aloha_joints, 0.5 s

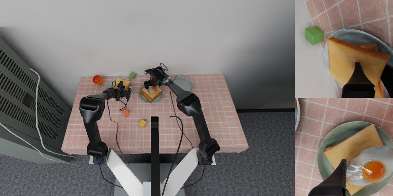R joints 33 137 -126 -5 68 19, 457 -15 79, 25 9 -97, 28 -96 -1, 82. L joints -11 113 -60 -1 3 96, 461 219 28, 61 -7 -79, -74 29 -60, 33. Camera -194 10 976, 52 2 -85, 0 -100 -2
[-0.187, 1.976, -1.049, -0.009, 0.049, 1.683, 0.34, 0.583, 2.392, -2.201, -0.082, 1.193, 0.325, 0.84]

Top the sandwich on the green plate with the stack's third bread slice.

[-0.185, 1.906, -0.800, 0.011, -0.439, 1.620, 0.13, 0.599, 2.462, -2.254, -0.083, 1.209, 0.346, 0.83]
